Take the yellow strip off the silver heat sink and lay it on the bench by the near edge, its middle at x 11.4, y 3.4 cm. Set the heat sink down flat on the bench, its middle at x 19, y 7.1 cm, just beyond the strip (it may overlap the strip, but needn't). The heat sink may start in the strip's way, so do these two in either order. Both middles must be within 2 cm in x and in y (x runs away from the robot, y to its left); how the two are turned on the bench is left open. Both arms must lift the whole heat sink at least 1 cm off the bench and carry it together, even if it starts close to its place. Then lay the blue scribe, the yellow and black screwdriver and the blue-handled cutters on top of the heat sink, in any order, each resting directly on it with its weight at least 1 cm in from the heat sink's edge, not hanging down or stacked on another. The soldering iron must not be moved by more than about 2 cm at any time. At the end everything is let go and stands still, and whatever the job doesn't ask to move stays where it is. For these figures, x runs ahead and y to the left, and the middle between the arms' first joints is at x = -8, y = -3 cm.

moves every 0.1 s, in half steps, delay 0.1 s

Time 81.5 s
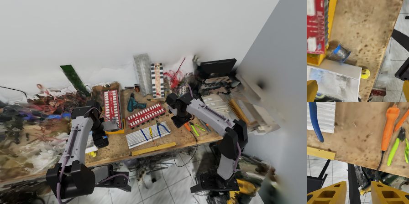C551 R542675348511599508583486555026 L429672327500600505539504408094

hold
hold
hold
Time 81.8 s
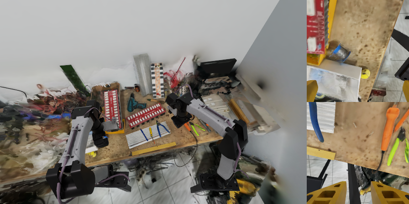C551 R542675348511599508583486555026 L429672327500600505539504408094

done
